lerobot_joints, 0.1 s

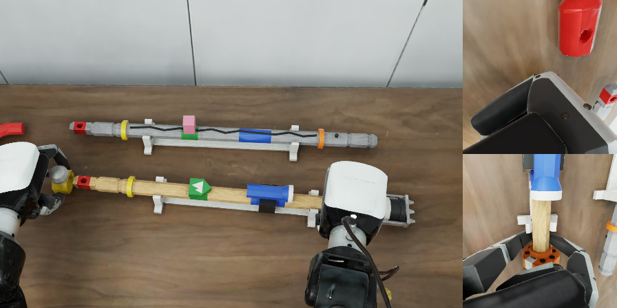R joints -20 13 0 -12 -115 11 51, 480 -141 29, 15 -2 -99, 99 -7 15, 21, tips -2 136 179, -6 174 176, -16 123 109, -30 128 112, -51 130 118. L joints -21 10 21 -3 71 -3 -43, 511 283 33, 17 -38 -91, 97 -8 22, 35, tips 48 133 168, 45 187 164, 39 129 100, 54 130 101, 76 130 103. Camera 150 8 844, 46 0 -89, 1 -100 0
{"right_j1.pos": -20.1, "right_j2.pos": 13.1, "right_j3.pos": -0.4, "right_j4.pos": -11.6, "right_j5.pos": -114.7, "right_j6.pos": 11.0, "right_j7.pos": 51.3, "right_grip.pos": 22, "right_thumb_x.pos": -1.6, "right_thumb_y.pos": 135.7, "right_thumb_z.pos": 179.3, "right_index_x.pos": -6.0, "right_index_y.pos": 174.0, "right_index_z.pos": 175.8, "right_middle_x.pos": -16.3, "right_middle_y.pos": 123.5, "right_middle_z.pos": 108.7, "right_ring_x.pos": -29.8, "right_ring_y.pos": 128.1, "right_ring_z.pos": 112.0, "right_little_x.pos": -51.0, "right_little_y.pos": 129.7, "right_little_z.pos": 118.0, "left_j1.pos": -21.4, "left_j2.pos": 9.7, "left_j3.pos": 20.5, "left_j4.pos": -3.0, "left_j5.pos": 71.4, "left_j6.pos": -3.3, "left_j7.pos": -42.9, "left_grip.pos": 36, "left_thumb_x.pos": 48.3, "left_thumb_y.pos": 133.4, "left_thumb_z.pos": 168.4, "left_index_x.pos": 44.8, "left_index_y.pos": 187.0, "left_index_z.pos": 164.2, "left_middle_x.pos": 39.4, "left_middle_y.pos": 128.7, "left_middle_z.pos": 100.4, "left_ring_x.pos": 54.2, "left_ring_y.pos": 130.4, "left_ring_z.pos": 101.1, "left_little_x.pos": 76.1, "left_little_y.pos": 130.3, "left_little_z.pos": 103.0}

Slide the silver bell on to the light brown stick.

{"right_j1.pos": -20.1, "right_j2.pos": 13.1, "right_j3.pos": -0.4, "right_j4.pos": -11.6, "right_j5.pos": -114.7, "right_j6.pos": 11.0, "right_j7.pos": 51.3, "right_grip.pos": 0, "right_thumb_x.pos": -1.6, "right_thumb_y.pos": 135.6, "right_thumb_z.pos": 179.3, "right_index_x.pos": -5.9, "right_index_y.pos": 173.5, "right_index_z.pos": 175.7, "right_middle_x.pos": -16.3, "right_middle_y.pos": 123.5, "right_middle_z.pos": 108.6, "right_ring_x.pos": -29.8, "right_ring_y.pos": 128.1, "right_ring_z.pos": 112.0, "right_little_x.pos": -51.0, "right_little_y.pos": 129.7, "right_little_z.pos": 118.0, "left_j1.pos": -21.5, "left_j2.pos": 9.3, "left_j3.pos": 19.9, "left_j4.pos": -3.2, "left_j5.pos": 71.3, "left_j6.pos": -3.5, "left_j7.pos": -43.0, "left_grip.pos": 0, "left_thumb_x.pos": 48.5, "left_thumb_y.pos": 132.7, "left_thumb_z.pos": 168.6, "left_index_x.pos": 44.8, "left_index_y.pos": 187.0, "left_index_z.pos": 164.2, "left_middle_x.pos": 39.4, "left_middle_y.pos": 128.7, "left_middle_z.pos": 100.4, "left_ring_x.pos": 54.2, "left_ring_y.pos": 130.4, "left_ring_z.pos": 101.1, "left_little_x.pos": 76.1, "left_little_y.pos": 130.3, "left_little_z.pos": 103.0}
